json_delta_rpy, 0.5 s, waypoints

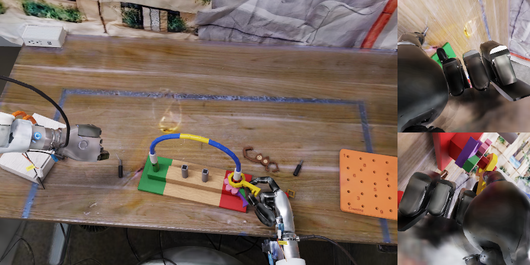R 434 -138 97, 56 83 -4, -82 56 10, 9, tips 3 -151 240, 1 -169 239, 9 -146 145, 33 -145 138, 48 -147 128. L 472 296 159, 49 11 -87, 21 -98 0, 28, tips -37 150 231, -36 186 231, -13 155 133, 7 158 128, 24 168 121. Camera -8 -32 1105, 51 4 -86, 8 -100 0

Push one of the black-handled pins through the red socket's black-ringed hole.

{"right": {"position": {"x": -1.0, "y": 1.3, "z": -3.5}, "rotation": {"roll": 0.1, "pitch": 0.3, "yaw": 0.6}, "grip": 0.45, "thumb": {"thumb_x": -5.9, "thumb_y": 13.8, "thumb_z": 5.2}, "index": {"index_x": -4.0, "index_y": -18.0, "index_z": 6.1}}, "left": {"position": {"x": 0.2, "y": 0.2, "z": 0.1}, "grip": 0.33, "index": {"index_x": 0.1, "index_y": -0.4, "index_z": -0.1}, "middle": {"middle_x": 0.0, "middle_y": -0.1, "middle_z": 0.1}, "little": {"little_x": 0.0, "little_y": 0.1, "little_z": 0.0}}}
